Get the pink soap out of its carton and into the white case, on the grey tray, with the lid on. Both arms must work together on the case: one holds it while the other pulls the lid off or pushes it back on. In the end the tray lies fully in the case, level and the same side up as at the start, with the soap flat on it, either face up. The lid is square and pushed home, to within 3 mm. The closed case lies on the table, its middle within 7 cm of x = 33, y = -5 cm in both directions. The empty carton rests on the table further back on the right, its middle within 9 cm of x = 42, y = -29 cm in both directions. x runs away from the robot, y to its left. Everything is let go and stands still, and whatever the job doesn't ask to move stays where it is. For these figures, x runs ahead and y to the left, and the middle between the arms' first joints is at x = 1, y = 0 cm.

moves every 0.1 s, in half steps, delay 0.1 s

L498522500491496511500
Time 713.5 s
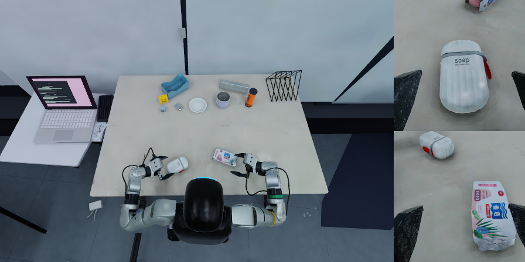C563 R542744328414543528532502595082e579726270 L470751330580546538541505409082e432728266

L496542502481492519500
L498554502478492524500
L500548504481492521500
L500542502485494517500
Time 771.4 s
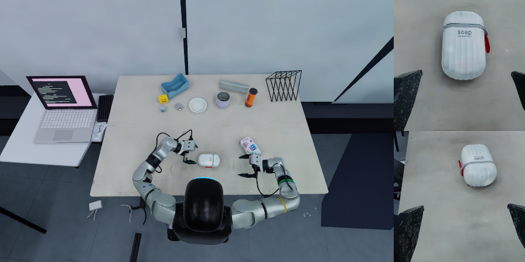C563 R550747325413548511514503599081e584702282 L502752342576565492492497400081e443717307

hold
hold
hold
hold
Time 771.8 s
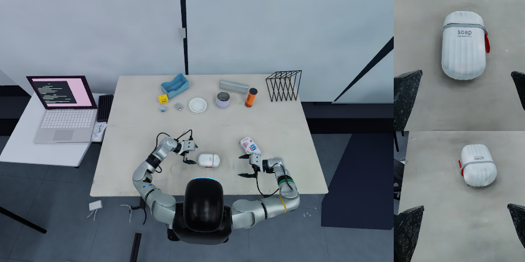C563 R550747325413548511514503599081e584702282 L502752342576565492492497400081e443717307

done
